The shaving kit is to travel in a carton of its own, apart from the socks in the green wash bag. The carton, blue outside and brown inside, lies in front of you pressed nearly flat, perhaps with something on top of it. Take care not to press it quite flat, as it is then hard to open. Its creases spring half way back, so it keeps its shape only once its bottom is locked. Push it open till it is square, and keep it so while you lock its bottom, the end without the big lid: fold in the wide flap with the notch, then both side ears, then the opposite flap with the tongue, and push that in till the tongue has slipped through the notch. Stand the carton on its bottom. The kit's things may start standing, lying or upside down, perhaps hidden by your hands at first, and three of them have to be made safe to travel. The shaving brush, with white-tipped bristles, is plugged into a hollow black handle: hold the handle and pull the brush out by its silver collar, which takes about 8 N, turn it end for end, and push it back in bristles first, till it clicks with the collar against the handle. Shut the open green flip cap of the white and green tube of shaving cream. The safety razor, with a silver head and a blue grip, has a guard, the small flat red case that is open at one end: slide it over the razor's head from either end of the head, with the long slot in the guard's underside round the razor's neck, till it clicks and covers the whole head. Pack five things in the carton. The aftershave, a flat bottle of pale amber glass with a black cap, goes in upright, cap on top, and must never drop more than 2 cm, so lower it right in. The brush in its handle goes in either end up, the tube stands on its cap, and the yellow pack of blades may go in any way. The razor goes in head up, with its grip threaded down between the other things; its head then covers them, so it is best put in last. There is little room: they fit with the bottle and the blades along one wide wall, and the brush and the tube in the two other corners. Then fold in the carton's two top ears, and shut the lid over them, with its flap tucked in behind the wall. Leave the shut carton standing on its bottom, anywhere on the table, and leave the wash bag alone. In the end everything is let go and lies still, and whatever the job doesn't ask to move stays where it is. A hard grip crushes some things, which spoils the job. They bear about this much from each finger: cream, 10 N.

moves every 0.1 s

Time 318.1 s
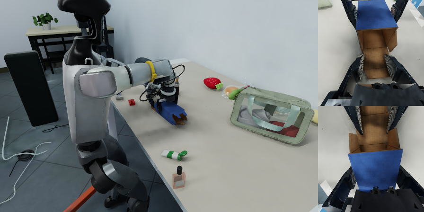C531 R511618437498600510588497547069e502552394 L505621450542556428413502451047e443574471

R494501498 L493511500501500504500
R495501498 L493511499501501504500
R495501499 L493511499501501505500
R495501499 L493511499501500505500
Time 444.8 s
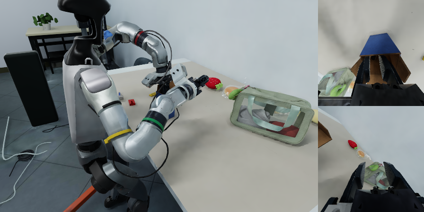C531 R541567409561500579557430456043e487584337 L511595429514599494449513585019e465531456

L499446494503500494500
L494442494504499494500
L486449508497500492500
L480458524489500491500e457497534
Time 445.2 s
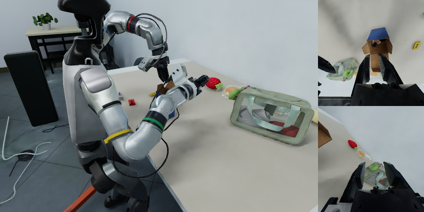C531 R541567409561500579557430456043e487584337 L508577431522597494449517584019e458523457

L481473527487500492528e461507536
L488483516492503494528
L493488507495503495516
L496489507495502495500
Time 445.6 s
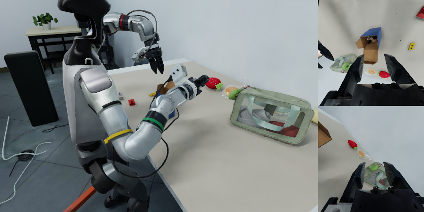C531 R541567409561500579557430456043e487584337 L503572438527595485450527582046e448526466

L497490506495501496500
L498492504496501497500
L499491504496501497500
L500491504496500496500
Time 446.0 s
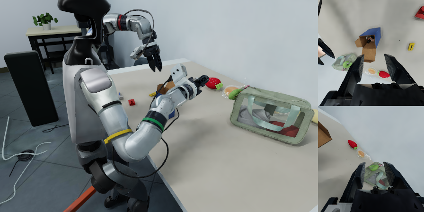C531 R541567409561500579557430456043e487584337 L501571441529594481451531581046e444526468

L499491504496500496500
L500492503497500497500
L501494500498501498500
L502495498
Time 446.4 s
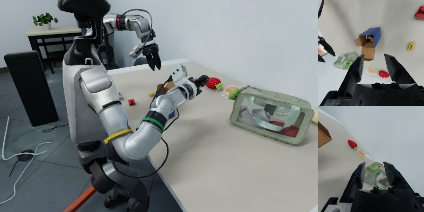C531 R541567409561500579557430456043e487584337 L500570442530593479452534581046e443527469

L503495498
L503495498
L503495498
L502496498
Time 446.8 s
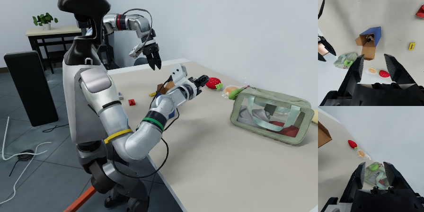C531 R541567409561500579557430456043e487584337 L501570442531593479452534581046e443527469

L501497498
L500498498
hold
hold
